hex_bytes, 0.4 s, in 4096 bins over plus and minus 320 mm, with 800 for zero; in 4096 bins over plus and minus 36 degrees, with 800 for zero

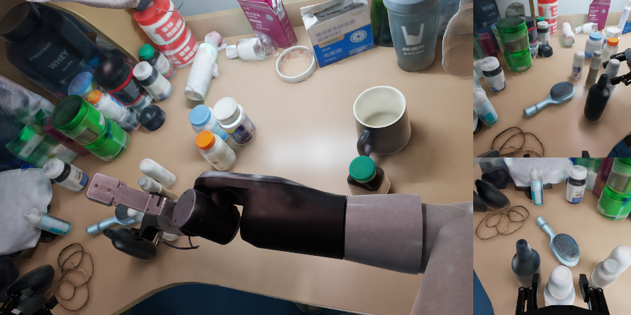R -459 588 243, -83 48 28, 32 0 95, 55. L -668 563 94, 24 57 79, 96 0 -29, 69. Camera 706, -35 81 46, 92 40 0

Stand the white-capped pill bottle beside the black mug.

88D80276480080080030C800800800800800800000
